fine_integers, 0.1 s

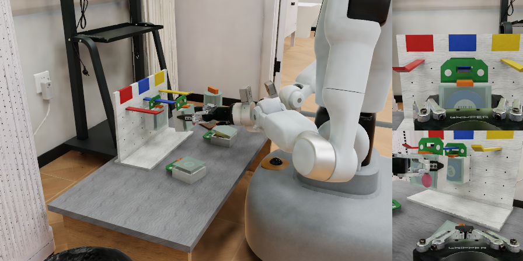R 438 -122 336, 81 51 -29, 53 -85 0, 0. L 514 22 415, 99 0 -12, 0 -100 0, 76. Camera -23 1165 877, 36 -85 -38, -92 -39 0
43797,-12150,33610,-22011,-6409,-16297,0,51425,2191,41524,23535,-44,20762,7604

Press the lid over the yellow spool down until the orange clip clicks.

43923,-12139,33058,-21991,-6419,-16315,0,51524,2116,41499,23535,-44,20762,6190
